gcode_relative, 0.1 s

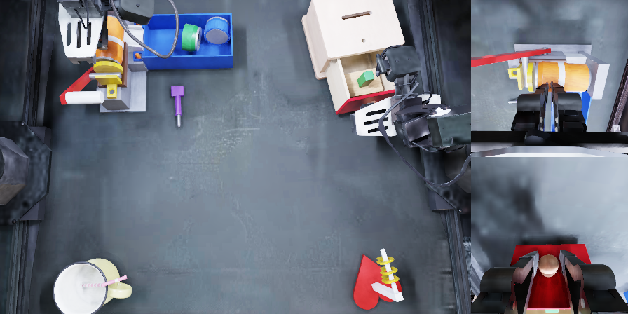R 102 -269 51, 41 8 -91, -17 99 1, 25. L 213 233 140, 1 -1 -100, 100 1 1, 1. Camera -108 3 744, 18 0 -98, -2 -100 0

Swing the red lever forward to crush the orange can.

T1 G91 G1 X0.0 Y0.0 Z0.0 A0.0 B0.0 C0.0 S0.0
T2 G91 G1 X-6.4 Y1.0 Z9.7 A0.3 B0.6 C0.2 S40.9
